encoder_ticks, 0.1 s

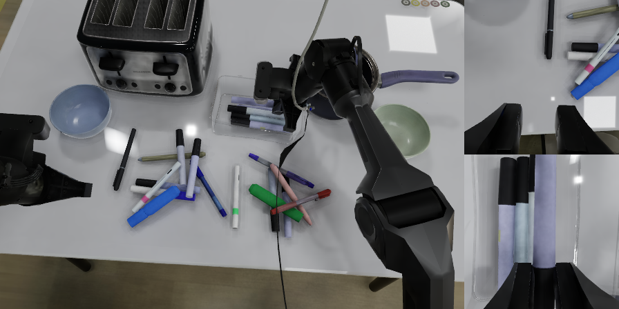R joints 16 138 -133 10 68 -69, 522 -103 71, 22 25 -94, 97 -9 20, 13. L joints -4 81 -67 0 66 -3, 285 263 183, 31 -4 -95, -11 -99 0, 22. Camera 111 -14 692, 42 1 -91, 3 -100 0
2235,3622,532,2160,2820,1264,13,2007,2966,1288,2046,2797,2015,22

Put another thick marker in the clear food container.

2241,3636,521,2165,2797,1270,0,2007,2966,1288,2046,2797,2015,23
